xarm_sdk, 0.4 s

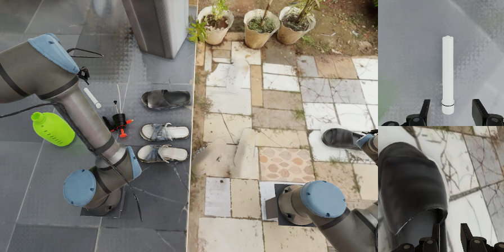R 398 -891 95, 66 19 -72, 74 -30 60, 28. L 564 639 279, -1 -1 -100, 69 -73 0, 51. Camera -114 0 1269, 42 5 -91, 5 -100 -3
right.set_servo_cartesian([398.1, -891.0, 94.9, 140.3, -19.8, 83.6])
right.set_gripper_position(268)
left.set_servo_cartesian([564.1, 638.5, 278.6, 179.8, 0.7, 43.4])
left.set_gripper_position(492)

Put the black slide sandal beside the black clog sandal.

right.set_servo_cartesian([410.4, -888.8, 72.6, 140.2, -19.9, 83.1])
right.set_gripper_position(273)
left.set_servo_cartesian([564.0, 638.4, 278.4, 179.8, 0.7, 43.4])
left.set_gripper_position(495)
